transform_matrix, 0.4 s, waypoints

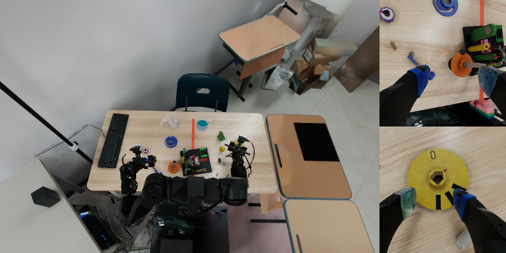R 388 -299 47, 59 -24 -77, -38 -92 0, 42. L 221 242 211, 57 -34 -75, -1 -91 41, 55. Camera -172 31 1268, 50 0 -87, 3 -100 2
right matrix: 0.708 -0.383 0.593 0.388 -0.296 -0.924 -0.242 -0.299 0.641 -0.004 -0.768 0.047; gripper: 0.042
left matrix: 0.821 -0.009 0.571 0.221 0.228 -0.912 -0.342 0.242 0.524 0.411 -0.746 0.211; gripper: 0.055

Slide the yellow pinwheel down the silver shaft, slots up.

right matrix: 0.712 -0.381 0.590 0.402 -0.291 -0.925 -0.246 -0.306 0.639 0.003 -0.769 0.026; gripper: 0.043
left matrix: 0.821 -0.009 0.571 0.221 0.228 -0.911 -0.342 0.242 0.524 0.411 -0.746 0.211; gripper: 0.056
